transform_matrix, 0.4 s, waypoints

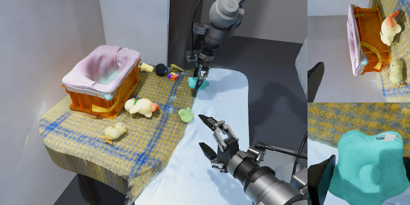R 342 -205 72, 17 6 -98, 27 -96 -1, 72. L 289 169 190, 69 -70 -16, -16 7 -99, 88. Camera 291 561 601, 22 -73 -65, -96 -29 0
right matrix: 0.948 0.271 0.170 0.342 0.265 -0.963 0.056 -0.205 0.178 -0.008 -0.984 0.072; gripper: 0.072
left matrix: -0.705 -0.157 0.692 0.289 -0.707 0.071 -0.704 0.169 0.061 -0.985 -0.161 0.190; gripper: 0.088

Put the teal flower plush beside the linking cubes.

right matrix: 0.969 0.176 0.175 0.388 0.173 -0.984 0.030 -0.311 0.177 0.002 -0.984 0.049; gripper: 0.031
left matrix: -0.707 -0.156 0.690 0.289 -0.705 0.074 -0.705 0.169 0.059 -0.985 -0.162 0.190; gripper: 0.089
